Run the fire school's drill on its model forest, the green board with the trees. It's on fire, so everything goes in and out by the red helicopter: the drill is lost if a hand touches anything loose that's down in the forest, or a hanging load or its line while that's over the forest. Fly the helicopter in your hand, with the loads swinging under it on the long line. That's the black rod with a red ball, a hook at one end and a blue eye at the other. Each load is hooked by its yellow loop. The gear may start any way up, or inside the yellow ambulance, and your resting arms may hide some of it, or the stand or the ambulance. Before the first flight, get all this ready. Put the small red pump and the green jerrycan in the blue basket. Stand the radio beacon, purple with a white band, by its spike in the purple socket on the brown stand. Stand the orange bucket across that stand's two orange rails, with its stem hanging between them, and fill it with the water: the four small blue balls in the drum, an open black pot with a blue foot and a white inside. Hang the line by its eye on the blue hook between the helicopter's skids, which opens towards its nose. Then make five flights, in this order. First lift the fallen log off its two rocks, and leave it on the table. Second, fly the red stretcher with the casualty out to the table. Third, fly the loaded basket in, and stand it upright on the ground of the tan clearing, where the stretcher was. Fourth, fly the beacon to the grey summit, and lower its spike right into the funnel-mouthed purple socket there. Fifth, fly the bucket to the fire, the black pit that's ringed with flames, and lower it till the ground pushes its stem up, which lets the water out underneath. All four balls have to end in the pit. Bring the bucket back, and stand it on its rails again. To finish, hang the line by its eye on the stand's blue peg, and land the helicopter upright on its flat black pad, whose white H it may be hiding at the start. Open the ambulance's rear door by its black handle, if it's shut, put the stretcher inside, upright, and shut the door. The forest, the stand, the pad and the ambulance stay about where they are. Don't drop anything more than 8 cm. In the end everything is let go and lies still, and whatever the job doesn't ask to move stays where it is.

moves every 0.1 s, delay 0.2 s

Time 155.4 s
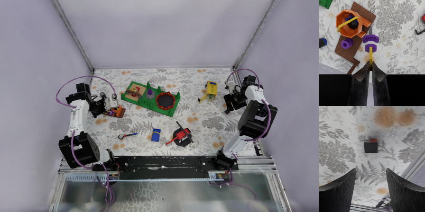C560 R616728373490596524594501534056 L419709358530592526523520405004

L473494516491514526497
L476493519492514526497
L482492523492514527497
L486492524492514527497
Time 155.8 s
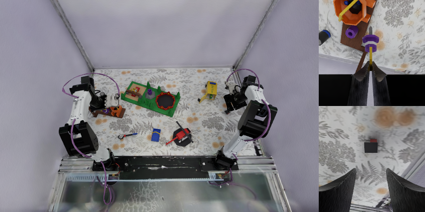C560 R616728373490596524594501534056 L412709365510598516506515401004

L488491526492514527497
L489491525492512526497
L489490516494509520497
L489491512494507518497
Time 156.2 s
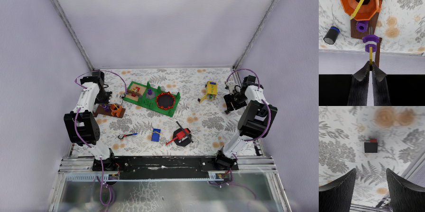C560 R616728373490596524594501534056 L411710375489599509489508401004

L489491509495507516497
L491492511495507515497
L493493507496506512497
L494494504497504509497
